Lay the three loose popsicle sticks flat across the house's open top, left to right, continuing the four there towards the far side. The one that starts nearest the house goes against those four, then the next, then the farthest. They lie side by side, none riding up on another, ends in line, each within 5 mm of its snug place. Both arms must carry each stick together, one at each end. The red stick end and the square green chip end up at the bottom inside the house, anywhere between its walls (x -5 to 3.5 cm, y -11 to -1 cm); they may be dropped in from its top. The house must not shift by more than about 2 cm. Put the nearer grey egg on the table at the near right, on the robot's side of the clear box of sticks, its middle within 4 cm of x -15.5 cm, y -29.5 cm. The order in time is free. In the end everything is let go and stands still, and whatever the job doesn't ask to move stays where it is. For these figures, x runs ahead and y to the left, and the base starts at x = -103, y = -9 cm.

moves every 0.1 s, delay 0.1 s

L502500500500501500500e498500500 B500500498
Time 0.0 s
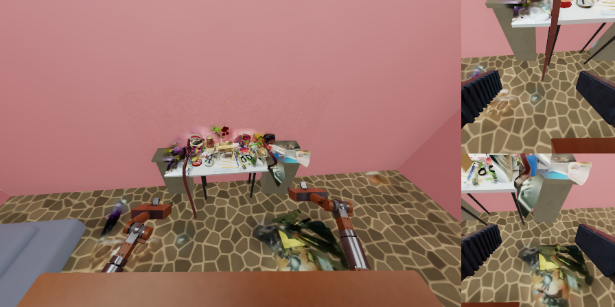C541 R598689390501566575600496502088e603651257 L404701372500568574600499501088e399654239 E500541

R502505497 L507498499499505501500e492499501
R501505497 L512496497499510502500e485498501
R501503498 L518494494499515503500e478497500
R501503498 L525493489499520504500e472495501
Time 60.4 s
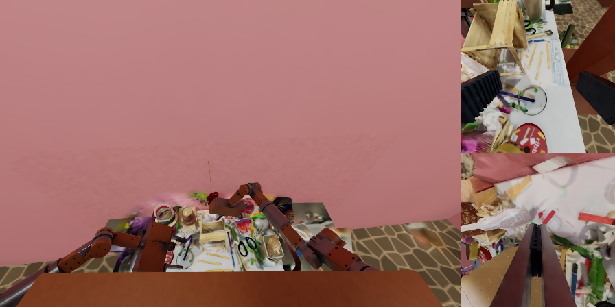C542 R485714352458591505590542509000e566643288 L454692303571571504505500400088e350640242 E500541

R497506502502499500500
R497506501502499500500
R497505501502498500500
R499505501
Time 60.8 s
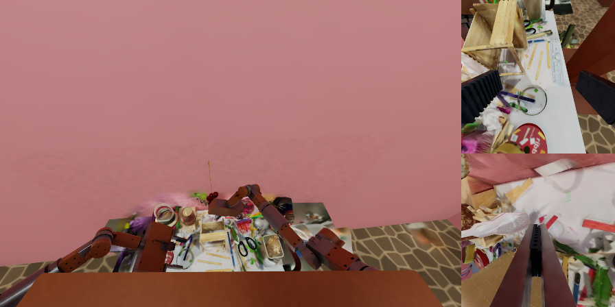C542 R483716353458590507590541512000e565643288 L454692303571571504505500400088e350640242 E500541

R499504501502499500500
R498504502503498500500
R498504502503498500500
R498504501502498500500
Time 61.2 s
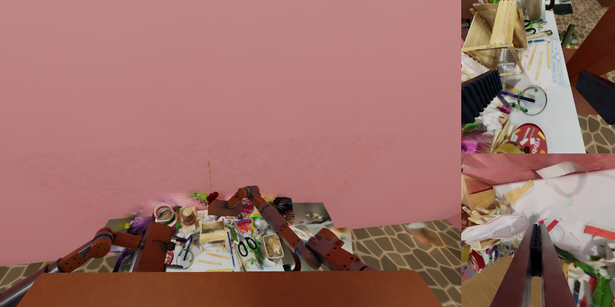C542 R483717354457590510590541516000e565643288 L454692303571571504505500400088e350640242 E500541

R498504501502498500500
R499502501
R499503501502499500500
R498504502503498500500
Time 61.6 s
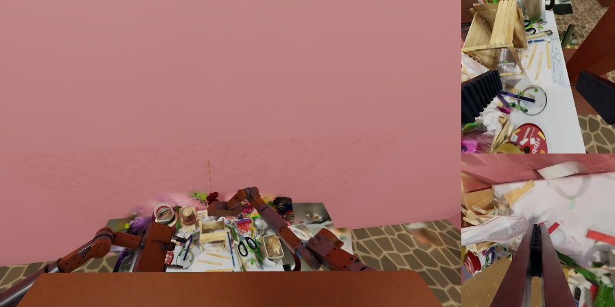C542 R482718355457590511589541519000e565643287 L454692303571571504505500400088e350640242 E500541

R498504501504497499500
R498504501504497499500
R498504501504497500500
R499502501
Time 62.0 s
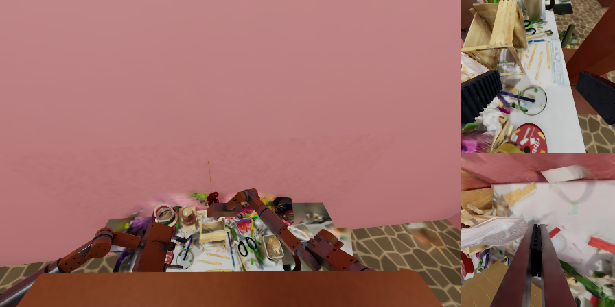C542 R481720356457589515589539525000e565643287 L454692303571571504505500400088e350640242 E500541

hold
hold
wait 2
R501505500
R502508500
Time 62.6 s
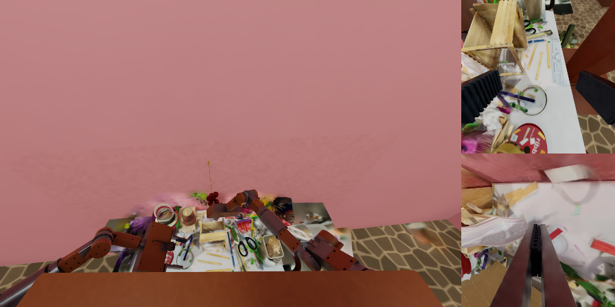C542 R481720356457589516589538526000e565644286 L454692303571571504505500400088e350640242 E500541

R501507499
R500504500
R500504500
R500504500
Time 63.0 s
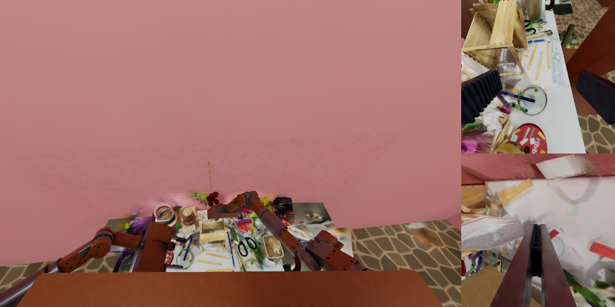C542 R482723356457589516589538526000e565644286 L454692303571571504505500400088e350640242 E500541

R500503499
hold
R502501498499498496500
R503502496498497493500
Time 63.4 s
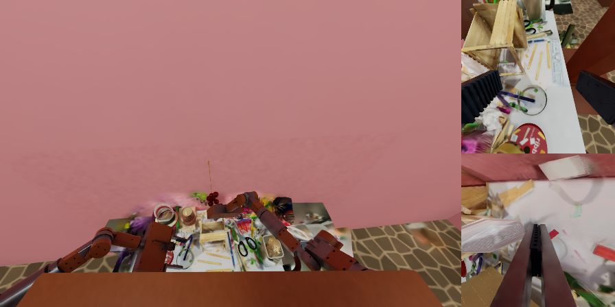C542 R481723356457589516589538527000e564643287 L454692303571571504505500400088e350640242 E500541

R502501496498497492500
R502501496498498492500
R502501496498498491500
R502501496498497489500
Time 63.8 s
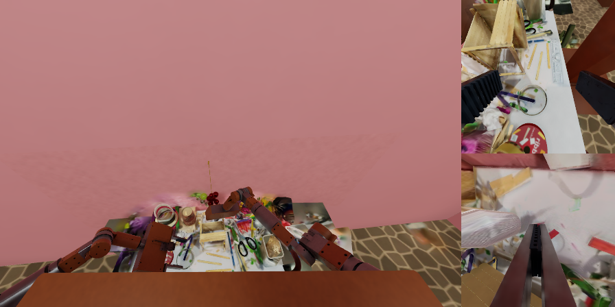C542 R482723354468594512592528529000e560639290 L454692303571571504505500400088e350640242 E500541

R501501498499498494500
R500500499
R500495499
R500490500
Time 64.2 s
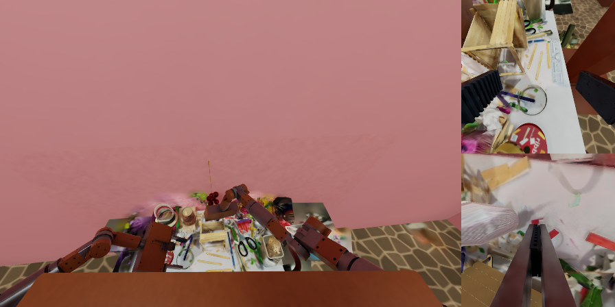C542 R483723353475596509593521531000e556636292 L454692303571571504505500400088e350640242 E500541

R503494500500500499539
R504499499500500498539
R504501499500500498529
R504500499499500499517
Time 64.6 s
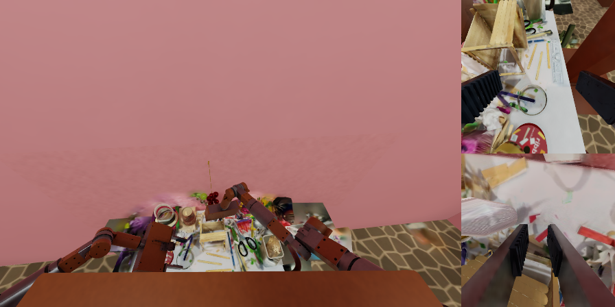C542 R484721353477597509593519531028e557636292 L454692303571571504505500400088e350640242 E500541

R504500500500500497500
R504500501501501495500
R503498500501501494500
R503499501501501496500
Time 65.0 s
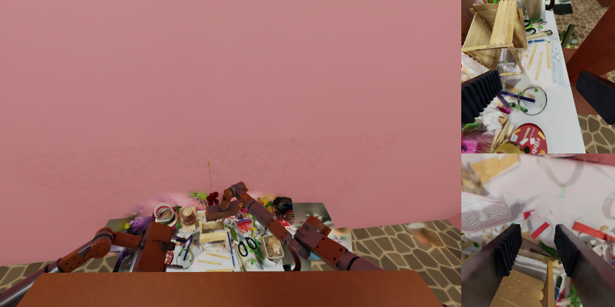C542 R486721352483598509594514530038e555635293 L454692303571571504505500400088e350640242 E500541

R500499501502500493500
R499499500502500488500
R496500500501500493500
R497503501
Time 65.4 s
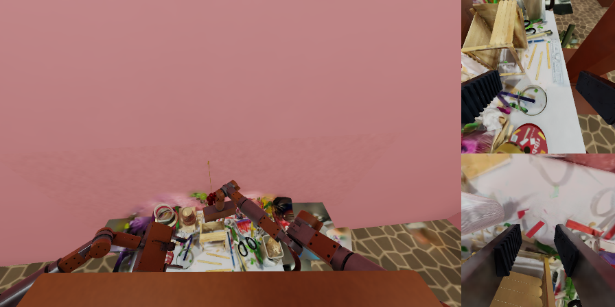C542 R487721352495599511596502530038e549631294 L454692303571571504505500400088e350640242 E500541

R500505500500500499500
R500503500
hold
hold
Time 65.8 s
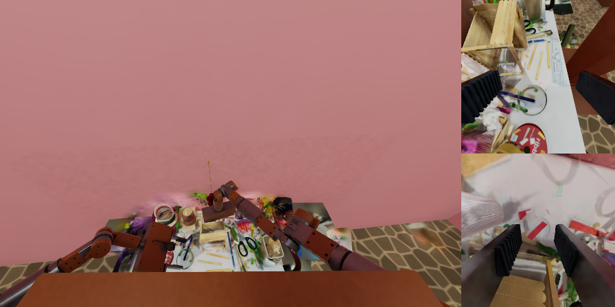C542 R487723352496599511596500529038e546628294 L454692303571571504505500400088e350640242 E500541

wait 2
R499503501499500499500
R498504501
R499502501
R499502501
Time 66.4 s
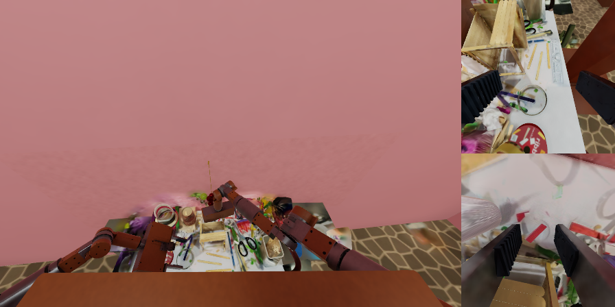C542 R487723353498599511596499529038e544626295 L454692303571571504505500400088e350640242 E500541

R500504500
R500505499
R500505500
R500503500499500500495
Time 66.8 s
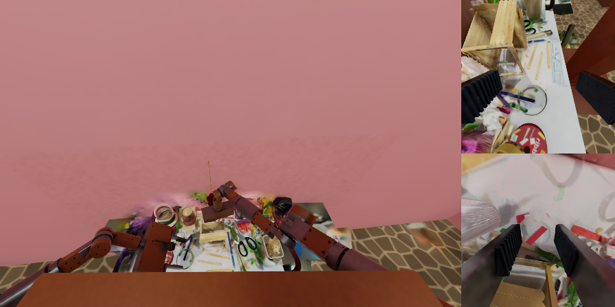C542 R487724353498599510595499530038e543625295 L454692303571571504505500400088e350640242 E500541

R500501501499501500495
R500501501500501500492
R500500500500500500492
R500501500500500500492
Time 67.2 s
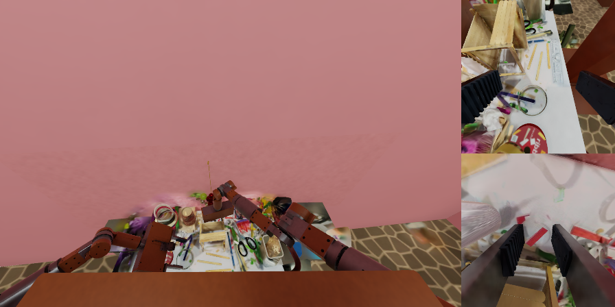C542 R486724354497599510596500529030e542623296 L454692303571571504505500400088e350640242 E500541

R500500500500500500492
R500500500500500500492
R500501500500500500492
R500501500500500500492
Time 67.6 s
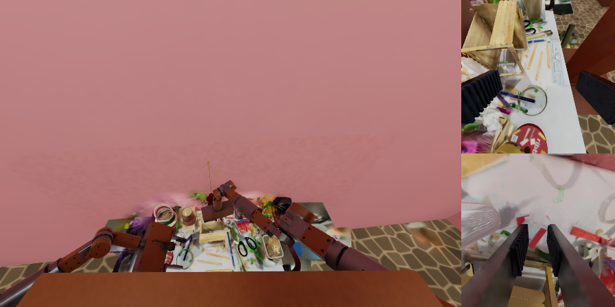C542 R486724354497599510596500529020e542623296 L454692303571571504505500400088e350640242 E500541

R500500500500500500492
R500500500500500500493
R500501500500500500494
R500501499500500500495
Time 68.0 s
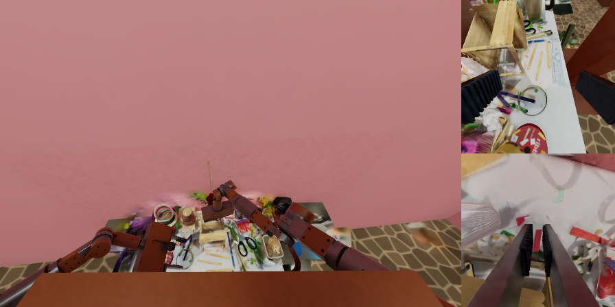C542 R486724354497599510596500529009e542623296 L454692303571571504505500400088e350640242 E500541

R500500500500500500495
R500500500500500500495
R500501500500500500495
R500501500500500500495
R500495500500500500506
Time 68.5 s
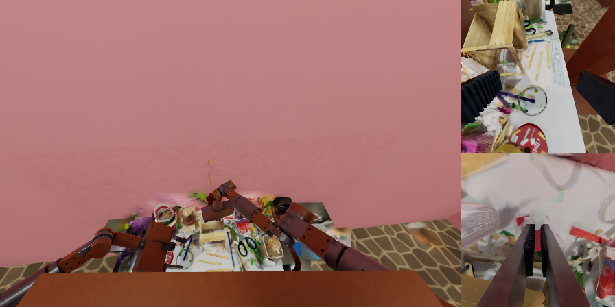C542 R486724354497599510596499530006e542623296 L454692303571571504505500400088e350640242 E500541

R500489500
R500493501
hold
hold
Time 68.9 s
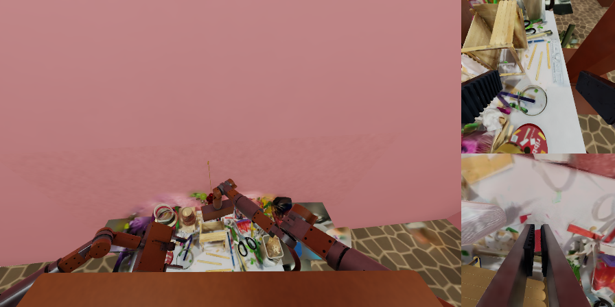C542 R486722353497599510596500530006e545626296 L454692303571571504505500400088e350640242 E500541

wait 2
R504500502504500506508
R508499505507501512500
R509499506505503512500
R511500506503506510500
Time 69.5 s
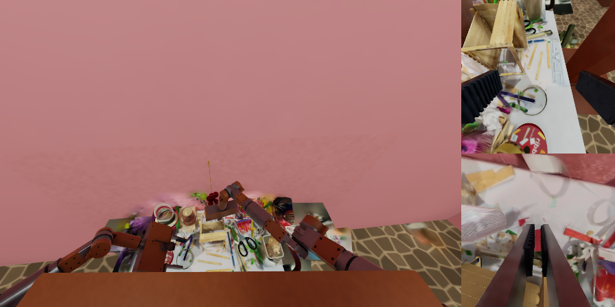C542 R488721355487598516595508529006e555636292 L454692303571571504505500400088e350640242 E500541

R508496507505509507500
R504494506506511505500
R503493503506510503500
R503491502506509501500
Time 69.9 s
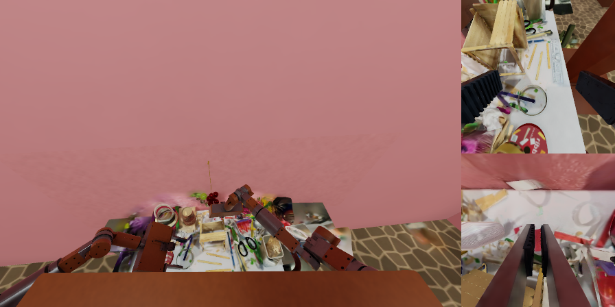C542 R490718358479594526597517516006e564643287 L454692303571571504505500400088e350640242 E500541

R501490501505508500500
R501489501504507499500
R501489500503506499500
R500489499503504500500
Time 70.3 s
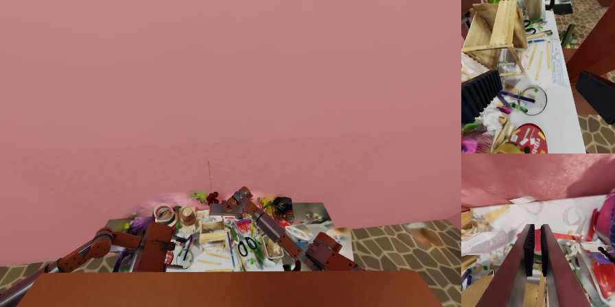C542 R491714359483592535599516506006e565645284 L454692303571571504505500400088e350640242 E500541

R500490498502503500500
R500490497500503500500
R499490497500503500500
R499489498500502499500
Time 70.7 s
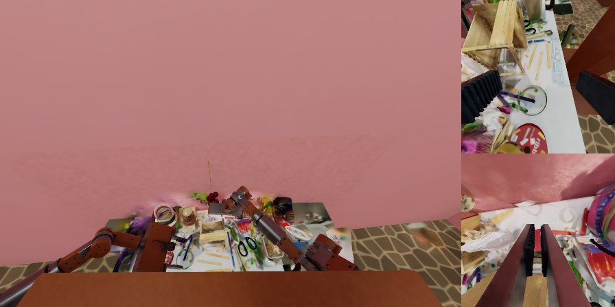C542 R491709358486591538599515501006e564646282 L454692303571571504505500400088e350640242 E500541

R499489497499502499500
R499490497
R498490497498501499500
R499490496498501499500
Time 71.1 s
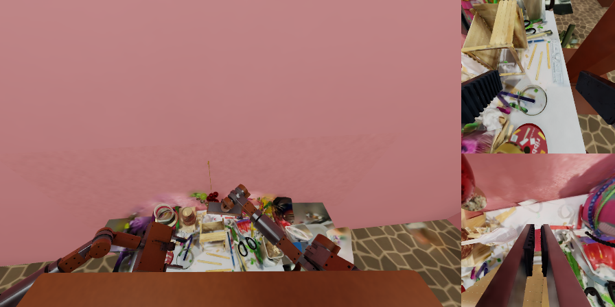C542 R491705356488592537599514498006e563645283 L454692303571571504505500400088e350640242 E500541

R497488496498501499500
R497490495497500499500
R497491495497500499500
R498491495497500498500
